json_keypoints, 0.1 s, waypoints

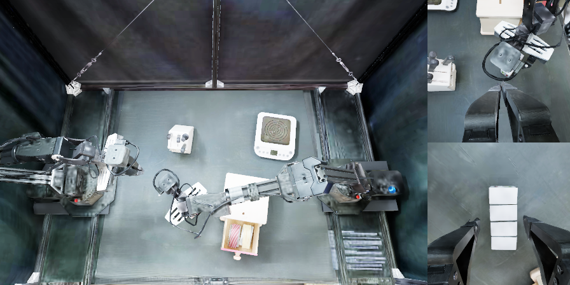R -68 112 57, 17 21 -96, 73 -69 -2, 51. L -3 220 268, -7 -70 -71, -100 9 0, 0. Camera -214 21 1057, 35 -1 -94, -1 -100 1
{"right": {"points": [-88.4, 86.6, 172.6, -93.4, 136.6, 58.1, -41.9, 88.0, 56.5]}, "left": {"points": [4.8, 304.4, 352.5, -13.3, 220.8, 267.7, 6.6, 219.0, 267.6]}}

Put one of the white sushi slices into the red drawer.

{"right": {"points": [-89.6, 85.4, 156.6, -93.8, 132.2, 40.6, -42.6, 82.8, 40.6]}, "left": {"points": [2.8, 303.1, 352.8, -14.2, 220.3, 267.1, 5.8, 218.7, 267.0]}}
